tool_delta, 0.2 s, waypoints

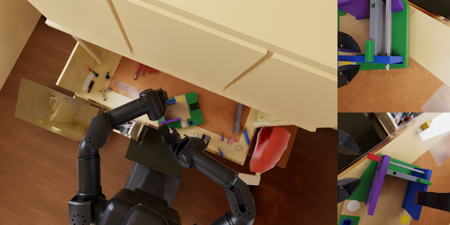R 0 1009 1, -17 91 38, 87 -5 49, 43. L -10 1016 185, 25 97 6, -24 1 97, 23. Camera 1126, 0 99 12, 100 0 0

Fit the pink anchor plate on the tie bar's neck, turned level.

R495509498500499494501 L498500486500499500499
